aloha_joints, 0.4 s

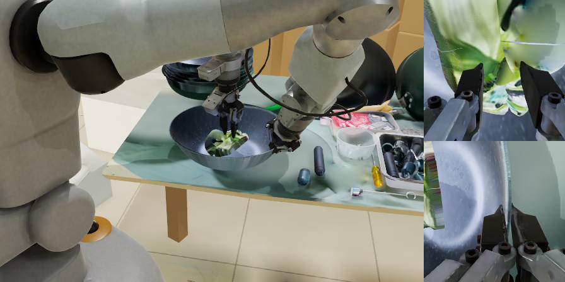R joints 55 33 -122 98 146 -16 2, 520 -241 73, 39 44 -81, -9 -86 -50, 5. L joints 152 91 -99 -54 14 -37 61, 572 -72 43, 9 -1 -100, 13 99 0, 28. Camera -386 -689 674, 71 50 -50, 58 -81 1
[2.658, 1.585, -1.727, -0.945, 0.240, -0.650, 1.068, 0.30, 0.957, 0.584, -2.122, 1.704, 2.543, -0.281, 0.031, 0.06]

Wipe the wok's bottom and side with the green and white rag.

[2.659, 1.593, -1.738, -1.057, 0.217, -0.535, 1.110, 0.00, 0.956, 0.584, -2.122, 1.704, 2.543, -0.281, 0.031, 0.00]
